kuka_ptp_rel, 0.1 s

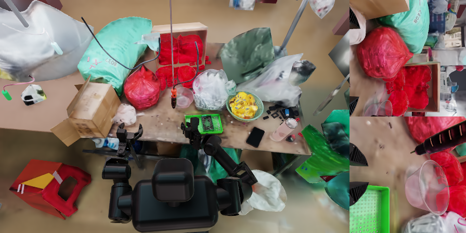R joints -18 -32 30 -117 -74 40 -46, 525 -94 71, 78 25 -57, 15 -96 -22, 25. L joints 1 8 10 -158 16 76 -3, 474 230 242, 96 -14 -25, -15 -99 0, 94. Camera -98 -15 1323, 48 -1 -88, -6 -100 -2

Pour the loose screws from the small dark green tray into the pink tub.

R: PTP_REL {A1 2.51, A2 -2.85, A3 -1.05, A4 -2.02, A5 1.53, A6 -1.57, A7 0.91}
R: GRIP(65.8)
